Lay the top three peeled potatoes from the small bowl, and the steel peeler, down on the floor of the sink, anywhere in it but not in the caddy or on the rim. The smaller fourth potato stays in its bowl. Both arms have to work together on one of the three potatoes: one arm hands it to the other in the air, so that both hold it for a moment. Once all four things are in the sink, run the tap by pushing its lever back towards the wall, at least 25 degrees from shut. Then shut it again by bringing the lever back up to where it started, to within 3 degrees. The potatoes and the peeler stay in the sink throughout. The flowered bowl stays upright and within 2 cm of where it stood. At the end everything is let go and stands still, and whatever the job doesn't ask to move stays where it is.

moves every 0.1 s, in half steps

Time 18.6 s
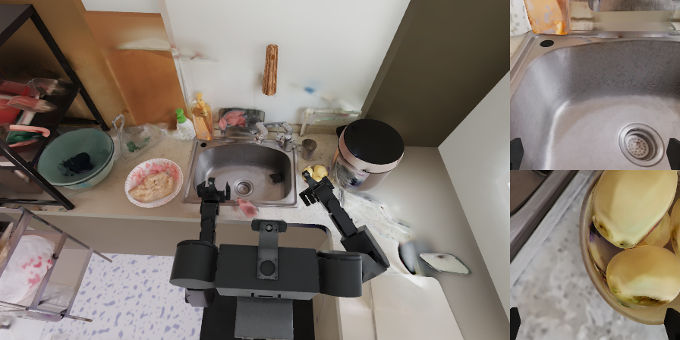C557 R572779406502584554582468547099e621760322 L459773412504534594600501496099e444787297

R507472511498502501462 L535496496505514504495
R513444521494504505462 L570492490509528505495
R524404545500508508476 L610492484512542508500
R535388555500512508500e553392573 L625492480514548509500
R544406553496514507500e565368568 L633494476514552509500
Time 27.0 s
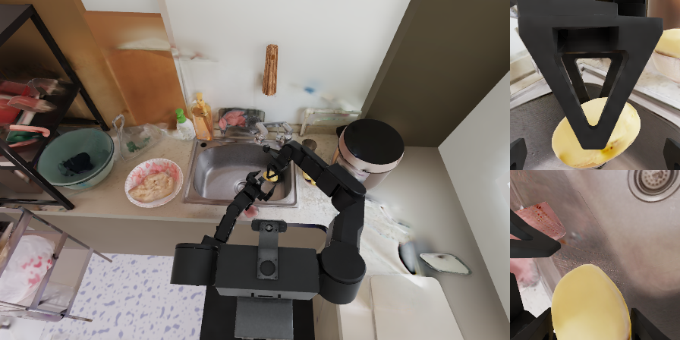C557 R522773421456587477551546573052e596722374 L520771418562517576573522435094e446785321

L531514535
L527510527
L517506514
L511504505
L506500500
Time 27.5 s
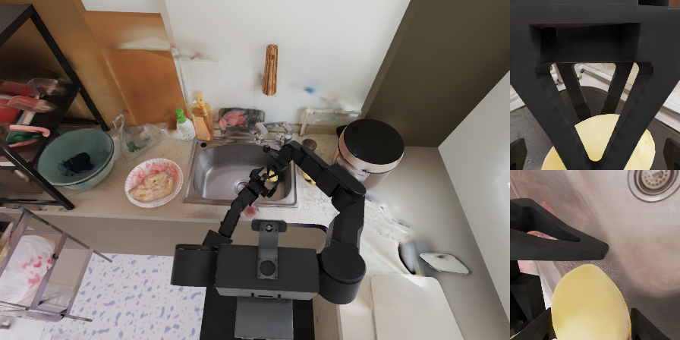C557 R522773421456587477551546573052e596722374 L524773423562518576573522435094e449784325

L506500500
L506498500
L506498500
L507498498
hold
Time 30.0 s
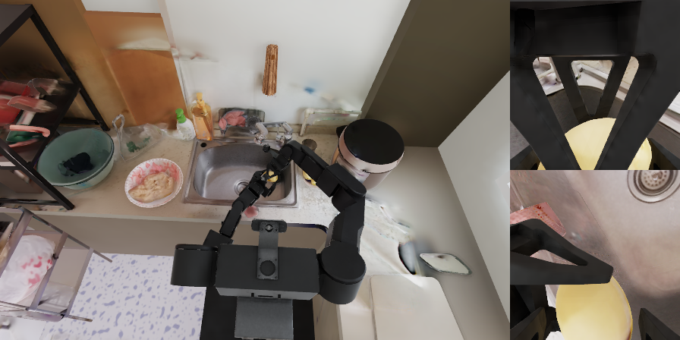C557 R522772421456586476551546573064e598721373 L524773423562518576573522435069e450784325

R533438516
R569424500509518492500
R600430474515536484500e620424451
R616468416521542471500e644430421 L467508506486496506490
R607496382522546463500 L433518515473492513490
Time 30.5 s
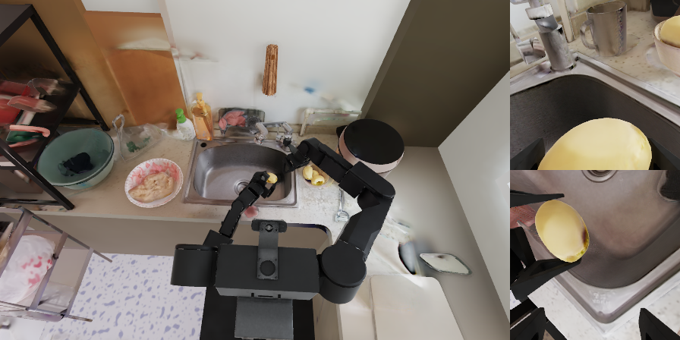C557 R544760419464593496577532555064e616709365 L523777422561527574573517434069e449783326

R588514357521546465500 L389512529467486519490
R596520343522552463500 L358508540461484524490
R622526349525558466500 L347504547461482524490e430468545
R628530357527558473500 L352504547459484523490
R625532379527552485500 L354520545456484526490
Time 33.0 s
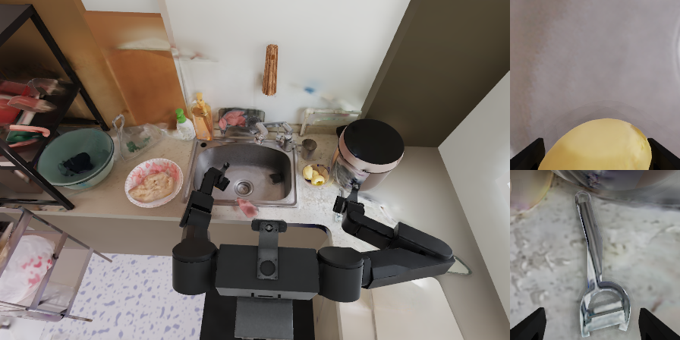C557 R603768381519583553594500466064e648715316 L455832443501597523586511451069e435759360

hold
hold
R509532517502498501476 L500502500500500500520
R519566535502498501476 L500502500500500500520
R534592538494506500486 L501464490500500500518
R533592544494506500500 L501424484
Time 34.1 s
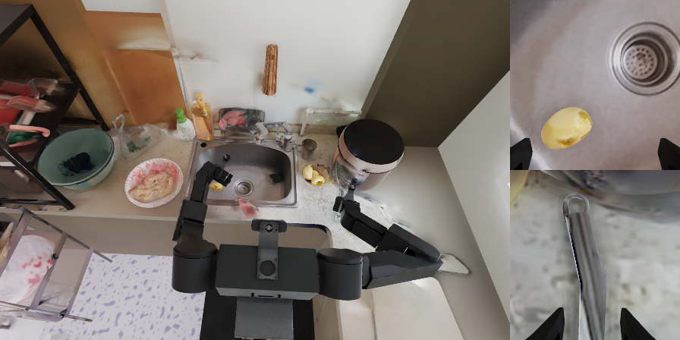C557 R608789393518582554595500469038e645725317 L463805439521592532583501444087e428766349

R506516506 L495484494506500495500
R501510502 L490502493
R501510502 L490502493
R501510502 L490502493
R501510502 L490502493
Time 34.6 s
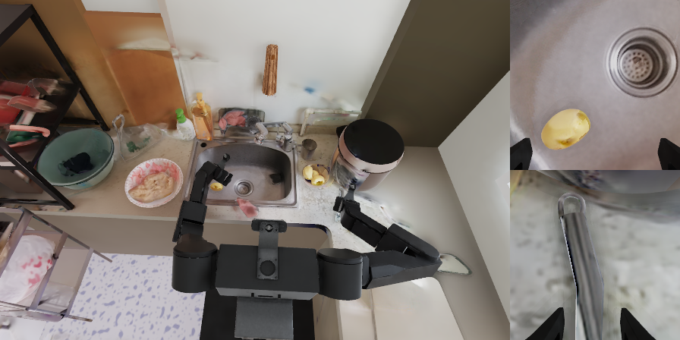C557 R608790394518582554595500468038e644726317 L463804439522592534583500444087e428766348

R501506502 L491502495
R499504502 L494500498
hold
hold
hold
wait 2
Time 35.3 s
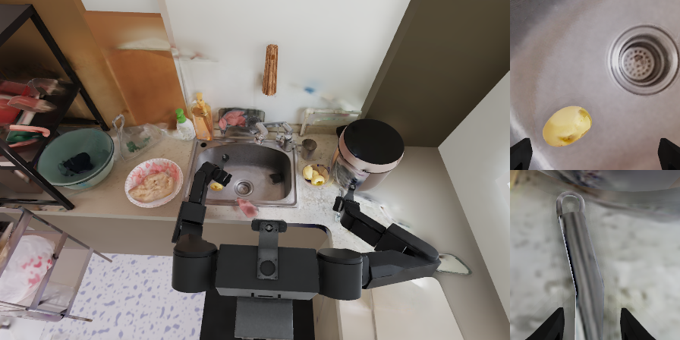C557 R608791394518583553595500468038e644726318 L462804438522591534583500444087e427767346

R498500499500500500461 L504460493516502488500
R496500501500500500461 L510420488534504477500
R496500501500500500475 L509380486551506470500
R496498501500500500482 L513358485560506462500
R485472481500500500482 L511368499563506459500
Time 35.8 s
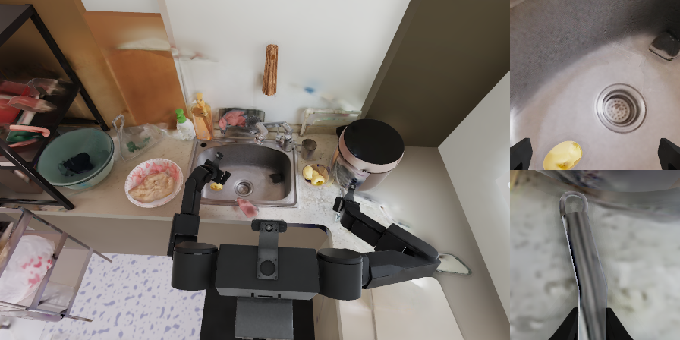C557 R609791393519583552594500466019e644725318 L466781436546563562580499441087e423772335

R475444459500498500482 L508394509561506458500
R454398444502492501490 L502430515549504465500
R460362440504492499490 L500448515541504469500
R426368467496474499490 L500468515529502475500
R385402479480456502490 L497488516518500482500
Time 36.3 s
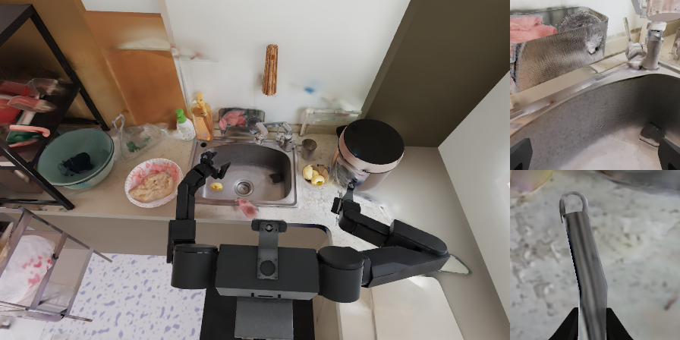C557 R597771381514588545596498473018e645716323 L467761439562517577578503437087e422774330

R354442497472444504490 L499506510507500492500
R340464509467438505490 L500514506
R344480530472434502490e430490625 L503512505
R361490551479434500490e424494611 L503512505
R384506577490438497490 L503512505
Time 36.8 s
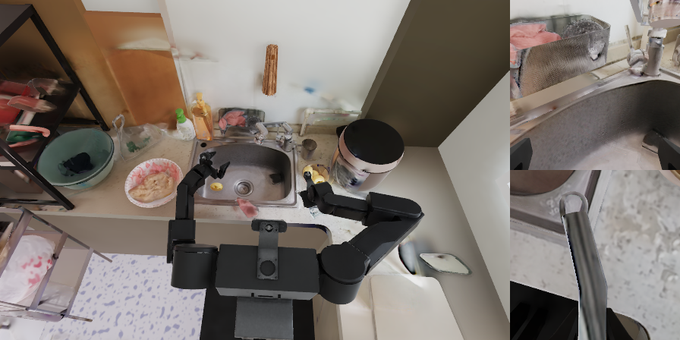C557 R558766385492598520594501533018e630711351 L466762440562514577578502437087e422774330

R393508595499436496490 L503506503
R403518604501438496490 L503502503
R407522605501440496490
R409522612503440497490
R408520614503440497490e391472575
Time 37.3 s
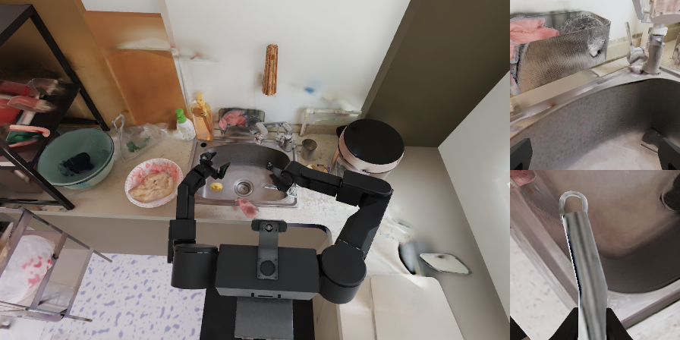C557 R529772405481598510554502584018e610710369 L466763440562515577578501437087e423774330

R412536611504446499490e383484569
R418552609506450500490
R449598578504470507490
R473634553502490513490
R497664516498498514490
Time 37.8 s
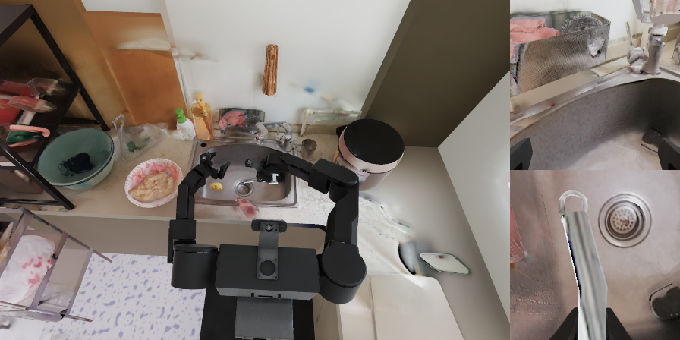C557 R509789423466594507520500598018e585715380 L466763440562515577578501437087e423774330

R506680502496500513490
R491660495497498516490e441598482
R489648503498498514490e422588482
R495628503496504511490
R508612507498508501490
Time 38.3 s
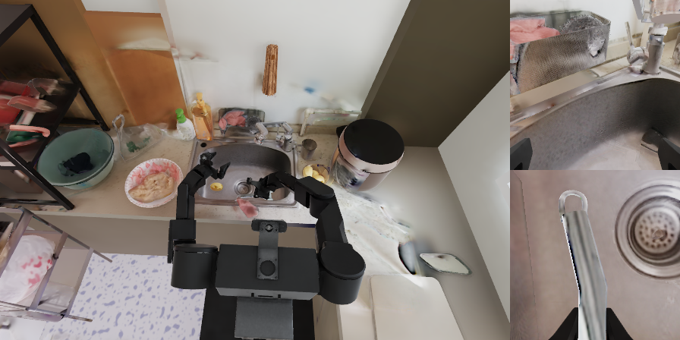C557 R505823421452588504516504599018e570735376 L466763440562515577578501437087e423774330

R518580503501504496490
R522566503500506492490
R520540498500502494490
R515522498500500494490
R509506499
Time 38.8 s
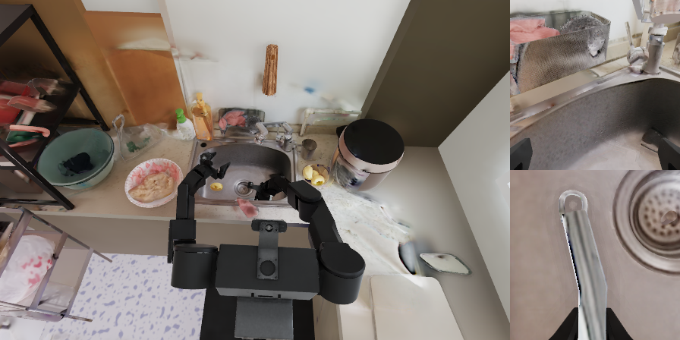C557 R506834422452588505518504598018e559739375 L466763440562515577578501437087e423774330

R507506498
R503504497
R503504497
R501502496
hold
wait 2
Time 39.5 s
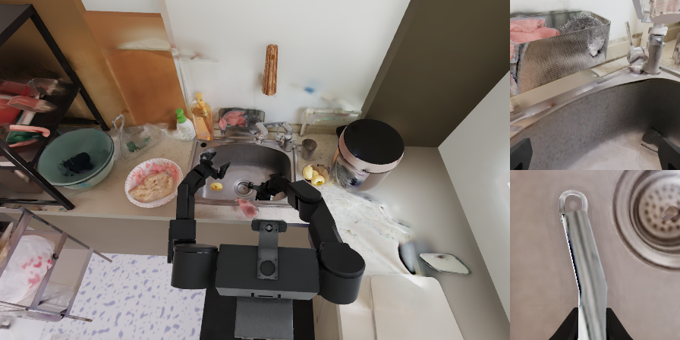C557 R507835422453588505518504598018e559739375 L466763440562515577578501437087e423774330

R501502498500500500538
R501500498500500500538
R501502498500500500532
R502502499500500500512
R504502501
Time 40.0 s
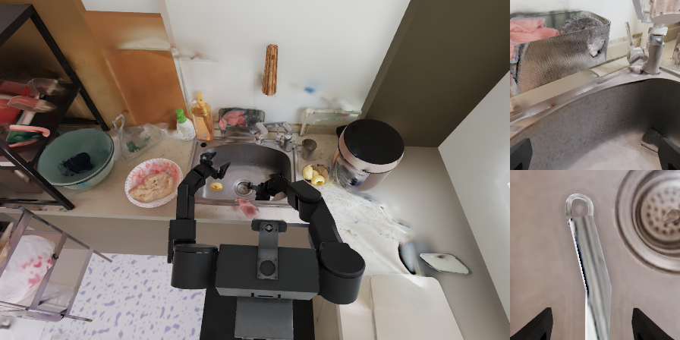C557 R506834422453588505517504598055e560739375 L466763440562515577578501437087e423774330

R506502502
R504502501
R504502501
R504466501
R502428501
R507376504501504502500
R520340525506506494500
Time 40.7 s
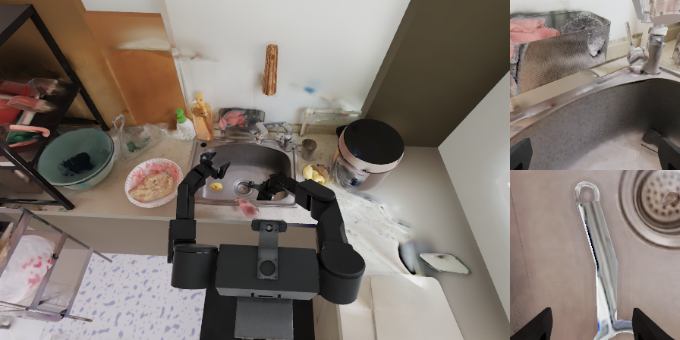C557 R510828419460592504521505598055e572737375 L466763440562515577578501437087e423774330

R518320524509504492500
R517324520512504489500
R522334511510506486500e574440498
R528336511509508484500e561440498
R533336514506514487500
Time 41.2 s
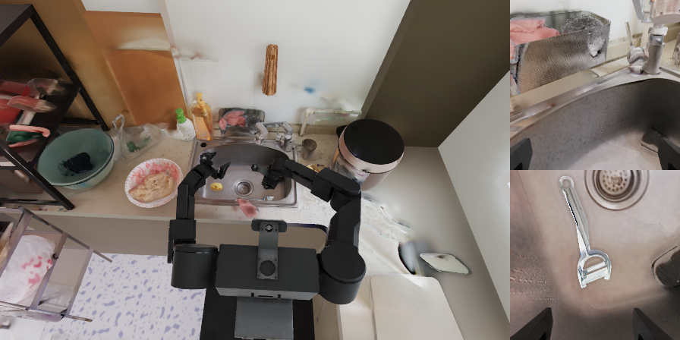C557 R520790422480598510531497595055e593722375 L466763440562515577578501437087e423774330

R544336520507516485500
R567366521502536494500
R585398516494554505500
R598434507487562509500
R596448507486564510500e566456468
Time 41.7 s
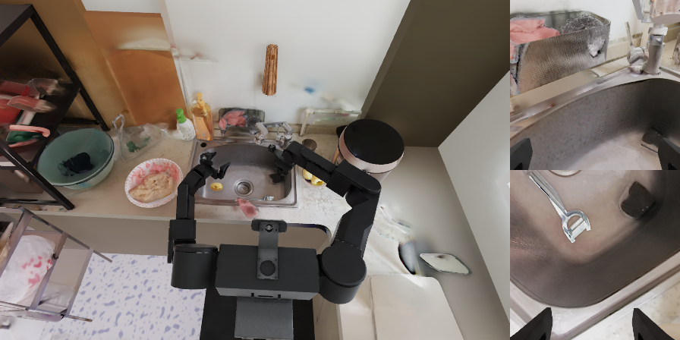C557 R539767425487599508568503573055e606711372 L466763440562515577578501437087e423774330

R589452504486562512500e559450472
R598448509488560505500
R596450509487562509500
R592452507486562510500
R581450508489556509500e540452472
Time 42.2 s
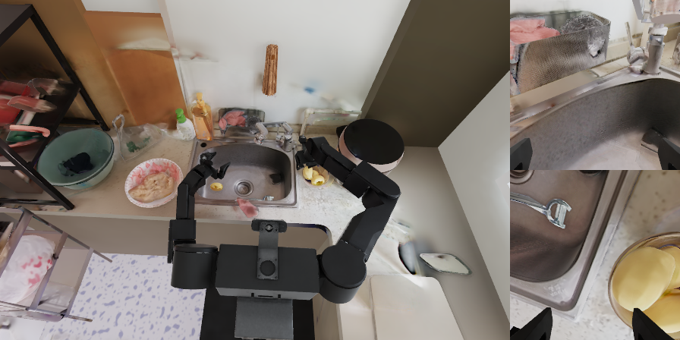C557 R560761424482598500595517524055e617705365 L466763440562515577578501437087e423774330

R572452512491550510500e532444478
R567456514496538501500
R557470511495532503500
R537484507497520503500
R522484509501510502500e506476494
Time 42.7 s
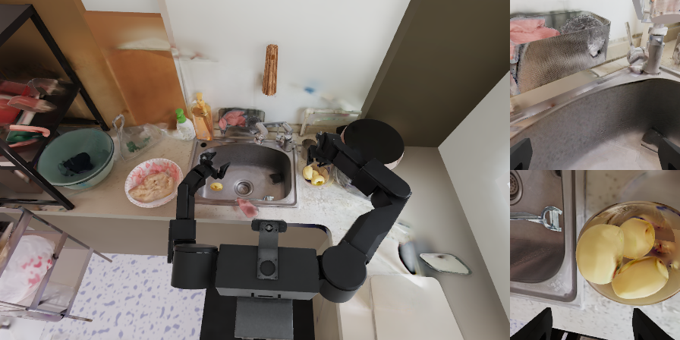C557 R570756425479598499598521499055e622699362 L466763440562515577578501437087e423774330

R512484508e503476497
R516482509
R514484509
R514484509
R512486508
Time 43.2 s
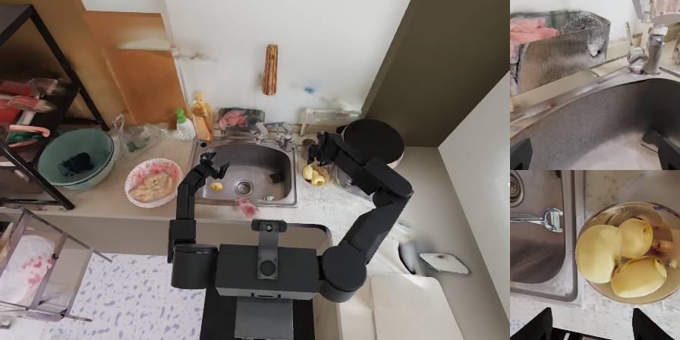C557 R571755426479598500598521498055e622697362 L466763440562515577578501437087e423774330

R506490506
hold
hold
hold
R497532503500500500505
R493564508500498500505
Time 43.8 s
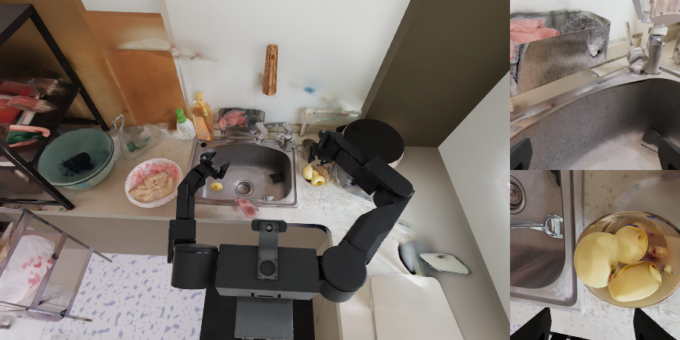C557 R572755428479598503598521498058e622697362 L466763440562515577578501437087e423774330

R487588502
R480604492492500500500
R467586492494496500500e472532523
R463568493496494501500e472522523
R473552494496494499500
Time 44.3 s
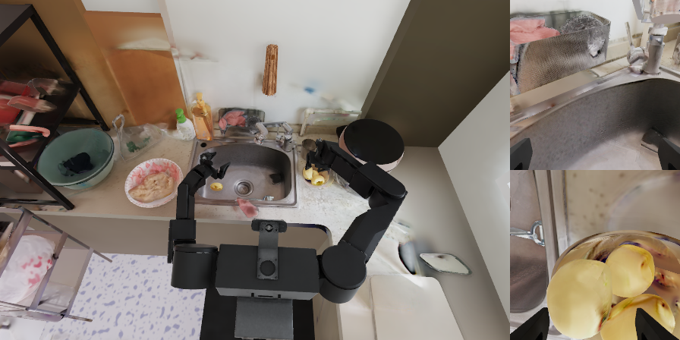C557 R572771428479598502598521496059e620703363 L466763440562515577578501437087e423774330

R474542496
R476536490496496501500
R476528489494496500500
R480526490494496498500
R480526492
